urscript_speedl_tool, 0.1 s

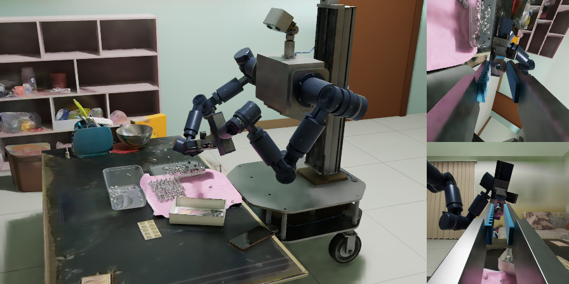R -16 639 1771, 27 -48 -84, -95 1 -31, 12. L -3 618 1729, -27 47 84, -34 -86 37, 20. Camera 848, 0 34 94, 100 0 0

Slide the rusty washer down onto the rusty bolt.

speedl(in_tool([0.000, 0.000, 0.000, 0.00, 0.00, 0.00]), a=5) # right
rq_move(255) # right
speedl(in_tool([0.001, 0.005, 0.016, 0.00, 0.00, 0.00]), a=5) # left
rq_move(228) # left
